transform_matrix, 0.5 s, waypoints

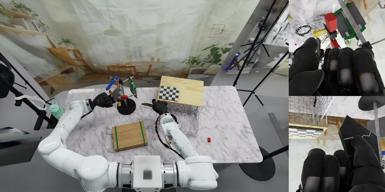R 498 -48 248, 42 71 -56, -90 27 -34, 5, tips 11 -133 188, 20 -139 178, 11 -119 114, 15 -111 103, 21 -115 96. L 499 234 293, 19 -57 -80, 46 -67 58, 28, tips -29 138 200, -20 163 200, -11 118 119, -7 115 105, 2 117 92. Camera -119 -7 1290, 56 2 -83, -1 -100 -3
right matrix: 0.093 -0.901 0.424 0.498 -0.647 0.268 0.713 -0.048 -0.756 -0.341 -0.558 0.248; gripper: 0.005; thumb: 0.011 -0.133 0.188; index: 0.020 -0.139 0.178; middle: 0.011 -0.119 0.114; ring: 0.015 -0.111 0.103; little: 0.021 -0.115 0.096
left matrix: 0.867 0.462 0.187 0.499 0.479 -0.667 -0.571 0.234 -0.139 0.585 -0.799 0.293; gripper: 0.028; thumb: -0.029 0.138 0.200; index: -0.020 0.163 0.200; middle: -0.011 0.118 0.119; ring: -0.007 0.115 0.105; little: 0.002 0.117 0.092

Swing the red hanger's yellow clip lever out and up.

right matrix: -0.061 -0.773 0.631 0.460 -0.857 0.364 0.364 -0.195 -0.512 -0.519 -0.685 0.219; gripper: 0.000; thumb: 0.010 -0.133 0.188; index: 0.020 -0.140 0.178
left matrix: 0.635 0.771 0.056 0.513 0.549 -0.400 -0.734 0.250 -0.543 0.497 -0.677 0.292; gripper: 0.034; thumb: -0.030 0.137 0.201; index: -0.022 0.165 0.201
